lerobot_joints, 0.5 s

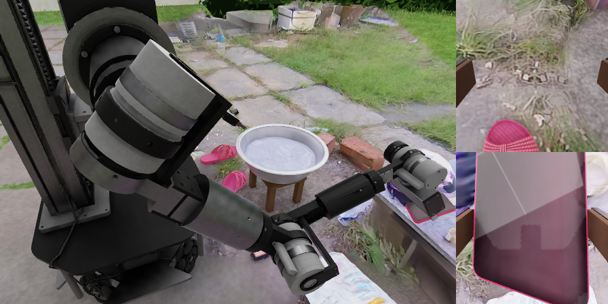R joints 136 -84 -87 -65 0 73 2, 809 -447 356, 62 -10 -78, -14 -99 2, 68. L joints -81 -89 104 -100 16 45 -20, 639 468 214, 75 2 -66, 1 -100 -1, 74. Torso joints 176. Base. Camera 56 -758 950, 31 76 -56, 92 -38 0
{"right_j1.pos": 135.7, "right_j2.pos": -84.0, "right_j3.pos": -86.6, "right_j4.pos": -65.5, "right_j5.pos": -0.3, "right_j6.pos": 72.7, "right_j7.pos": 1.9, "right_grip.pos": 92, "left_j1.pos": -81.4, "left_j2.pos": -88.6, "left_j3.pos": 103.5, "left_j4.pos": -100.4, "left_j5.pos": 16.3, "left_j6.pos": 45.2, "left_j7.pos": -20.1, "left_grip.pos": 100, "t1.pos": 175.9, "forward.pos": 0.0, "left.pos": 0.0, "turn_left.pos": 0.0}

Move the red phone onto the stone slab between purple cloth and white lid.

{"right_j1.pos": 139.8, "right_j2.pos": -83.7, "right_j3.pos": -86.1, "right_j4.pos": -57.5, "right_j5.pos": 0.1, "right_j6.pos": 71.8, "right_j7.pos": 0.8, "right_grip.pos": 36, "left_j1.pos": -81.4, "left_j2.pos": -88.6, "left_j3.pos": 103.6, "left_j4.pos": -100.4, "left_j5.pos": 16.3, "left_j6.pos": 45.2, "left_j7.pos": -20.1, "left_grip.pos": 100, "t1.pos": 175.9, "forward.pos": 0.0, "left.pos": 0.0, "turn_left.pos": -0.1}
